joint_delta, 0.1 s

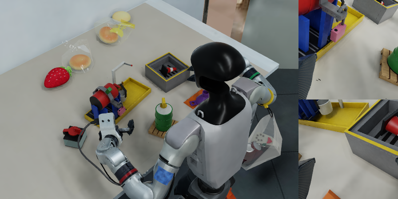R joints -4 -51 -21 -7 43 39 57, 295 -214 96, 64 70 -33, 64 -72 -27, 83. L joints 1 44 20 -19 -47 41 -50, 271 162 109, 56 -79 -25, -73 -61 30, 83. Camera -424 649 1089, 52 -47 -72, -67 -74 0

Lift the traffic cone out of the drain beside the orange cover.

R493516491491519529462460 L515488513475497510541460
